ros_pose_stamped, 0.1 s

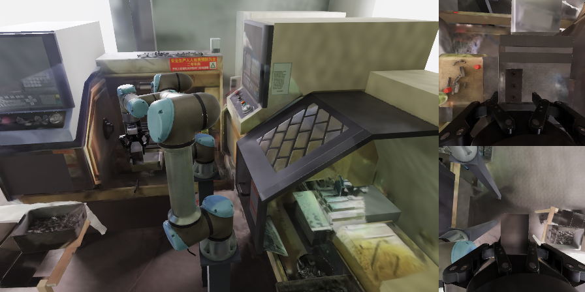R -339 122 586, 0 1 -100, -99 -14 0, 52. L -295 997 379, -1 1 -100, -100 -1 1, 83. Camera -108 -1063 1223, 13 88 -47, 99 -14 0
right_pose: {position: {x: -0.3385, y: 0.1221, z: 0.5862}, orientation: {x: -0.754, y: 0.657, z: 0.004, w: 0.004}}
right_gripper: {position: 0.0524}
left_pose: {position: {x: -0.2949, y: 0.9967, z: 0.3788}, orientation: {x: -0.710, y: 0.704, z: 0.006, w: 0.001}}
left_gripper: {position: 0.0832}

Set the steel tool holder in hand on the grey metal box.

right_pose: {position: {x: -0.3520, y: 0.1333, z: 0.5842}, orientation: {x: -0.752, y: 0.659, z: 0.010, w: 0.007}}
right_gripper: {position: 0.0121}
left_pose: {position: {x: -0.2950, y: 0.9968, z: 0.3786}, orientation: {x: -0.710, y: 0.704, z: 0.006, w: 0.001}}
left_gripper: {position: 0.0836}
